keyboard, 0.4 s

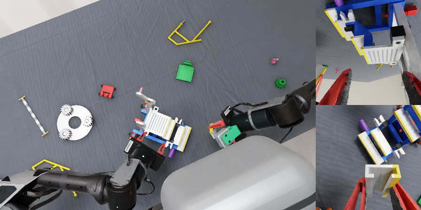R 185 762 101, -60 79 -9, -53 -31 79, 26. L -15 725 63, 27 79 55, -86 -6 51, 56. Camera 923, 0 97 23, 100 0 0

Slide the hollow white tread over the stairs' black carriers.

R> x26 L> d102 r5 s5 i16 e20 l1 x1
